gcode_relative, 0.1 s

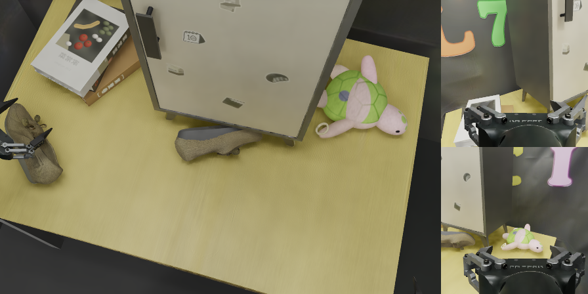R 313 -428 314, 88 39 -25, 42 -91 5, 102. L 426 458 329, 89 -38 -27, -42 -90 -12, 102. Camera 102 -41 1283, 34 9 -94, 25 -97 0

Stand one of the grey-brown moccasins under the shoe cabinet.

T1 G91 G1 X4.0 Y8.3 Z-4.6 A-1.1 B-0.2 C0.1 S101.8
T2 G91 G1 X0.2 Y-3.6 Z-0.5 A1.7 B-0.7 C-1.1 S101.8
